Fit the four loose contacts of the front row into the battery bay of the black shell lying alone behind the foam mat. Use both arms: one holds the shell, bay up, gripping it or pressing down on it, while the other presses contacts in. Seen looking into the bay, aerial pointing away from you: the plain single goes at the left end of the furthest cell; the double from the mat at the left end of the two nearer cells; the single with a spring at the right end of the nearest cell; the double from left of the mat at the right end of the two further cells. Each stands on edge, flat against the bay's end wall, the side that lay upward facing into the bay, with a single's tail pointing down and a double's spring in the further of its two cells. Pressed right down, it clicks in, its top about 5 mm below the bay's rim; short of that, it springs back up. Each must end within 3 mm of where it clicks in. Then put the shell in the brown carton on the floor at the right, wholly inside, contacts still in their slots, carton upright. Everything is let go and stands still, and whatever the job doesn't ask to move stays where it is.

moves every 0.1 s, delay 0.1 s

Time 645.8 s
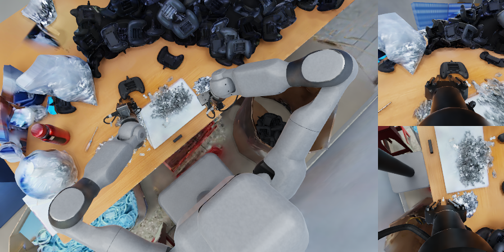C579 R528793326497600496451502587017e596654316 L424793345474565571594499535030e410696222

R502497502488501520500
R503499504486502524500
R503498506485502527500e562555483
R504500507485502526500e534538492
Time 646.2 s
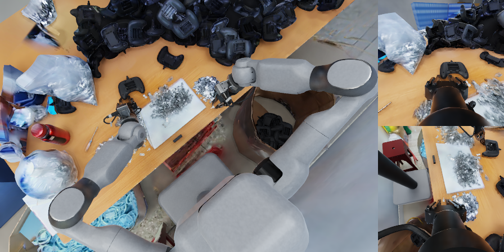C579 R528790325467592478450503586017e614662311 L424793345474565571594499535030e410696222

R502501508486502525500
R507503508490501519500
R509507505491502514500
R506506503494502510500
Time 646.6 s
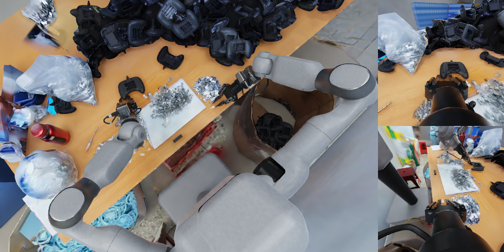C579 R528788326439569462449502586017e621674310 L424793345474565571594499535030e410696222

R503506504496501507500
R501503503498500504500
R501502503
Re498496501
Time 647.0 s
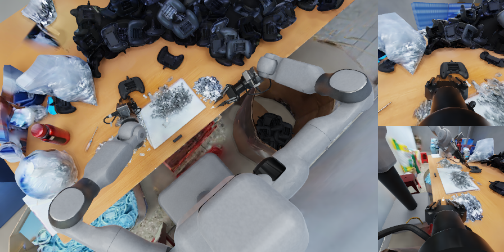C579 R529790327432561459450503586017e625683310 L424793345474565571594499535030e410696222

Re498496501
hold
hold
hold
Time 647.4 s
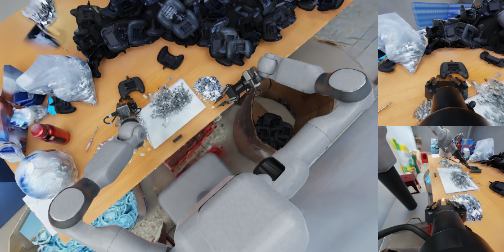C579 R529790327432561459450502586017e624683310 L424793345474565571594499535030e410696222

R502502502
R503503502
R502503501
R500503500
R499502499
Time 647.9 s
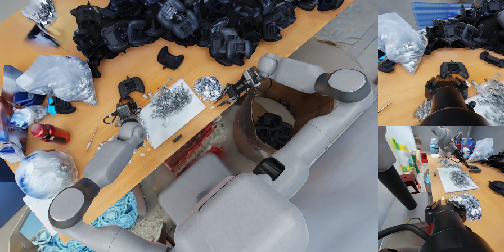C579 R530791328432561459450502586017e624684310 L424793345474565571594499535030e410696222

R500502499
R500503499
R499503499
R499503499
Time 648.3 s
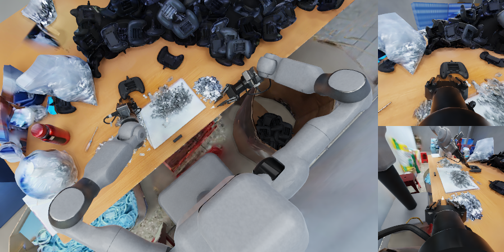C579 R529791327432561459450502586017e625685310 L424793345474565571594499535030e410696222

R499503499e506507496
R500503499e506508495
R500500500
R500500500
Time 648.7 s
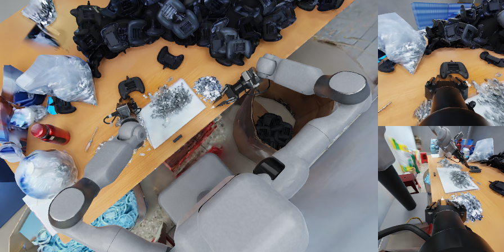C579 R528792327432561459450502586017e626687309 L424793345474565571594499535030e410696222

hold
hold
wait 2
R501498498
R502496498
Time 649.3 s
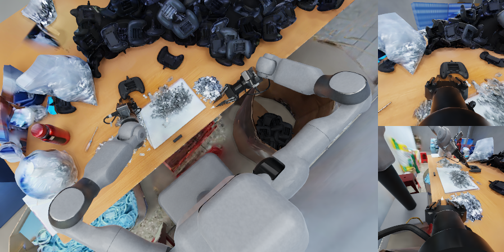C579 R528792327432561459450502586017e626687309 L424793345474565571594499535030e410696222

R501498499
R499501500
R498503500
R499504499
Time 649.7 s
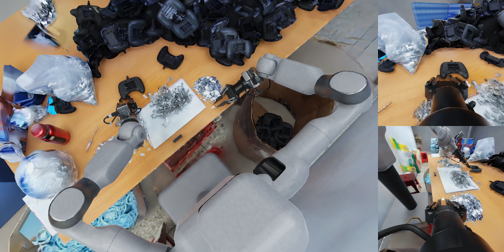C579 R529791327432561459449502586017e626686309 L424793345474565571594499535030e410696222

R500503500
R501502500
R502502500500501500495
R502502500500501500495
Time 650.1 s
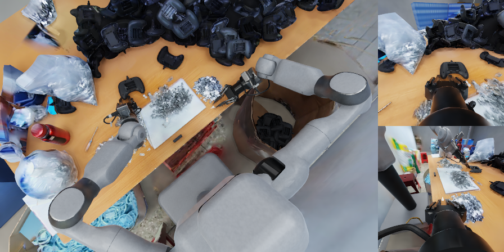C579 R528792327432561459450501586017e626688309 L424793345474565571594499535030e410696222

R502502499500500499494
R502502499500500499495
R502502499500500499495
R502502499
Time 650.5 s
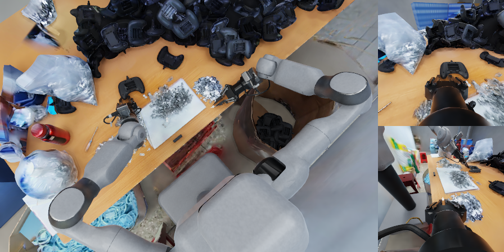C579 R528792327431561460450501587008e627687309 L424793345474565571594499535030e410696222

R501502499
R501501499
R502501499
R502502499
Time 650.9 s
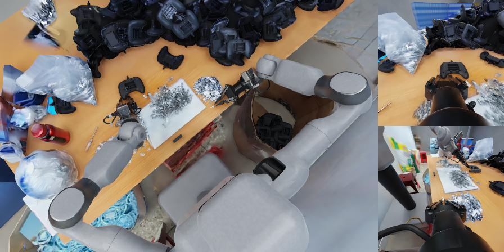C579 R528792327432561460450501587007e626687309 L424793345474565571594499535030e410696222

R501502499
R501501499
R501501499
R501502499
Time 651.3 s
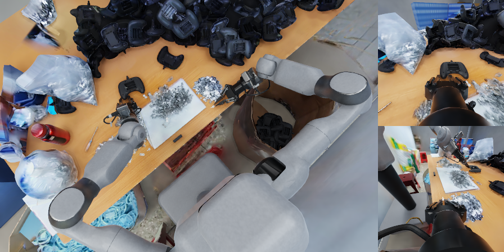C579 R528792327432561460450501587007e626687309 L424793345474565571594499535030e410696222

R501502499
R502502499
R502501499
R501501499
R501502499
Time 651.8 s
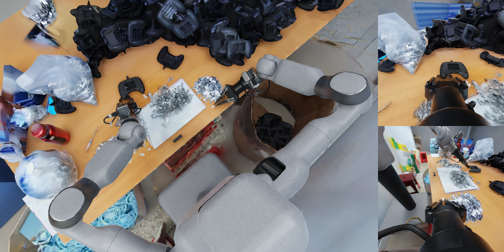C579 R528792327432561460450501587007e626687309 L424793345474565571594499535030e410696222

R501502499
R501501499
R501501499
R500492499501499500500
R498483500502499500500
